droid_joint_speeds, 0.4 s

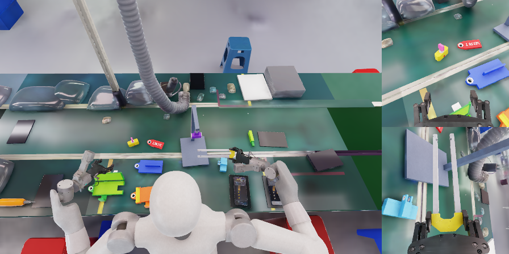R joints -49 71 41 -111 9 -24 39, 405 -292 176, 59 63 -50, 63 2 78, 54. L joints 26 44 -54 -119 -20 55 -65, 356 414 204, 74 -34 -58, -41 -91 1, 70. Camera -97 -16 1244, 55 -3 -84, -4 -100 2

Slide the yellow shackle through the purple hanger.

[0.63, 0.29, -0.76, 0.72, -0.89, -0.94, -1.62, 0.82, 0.00, 0.00, 0.00, 0.00, 0.00, 0.00, 0.00, 0.00]
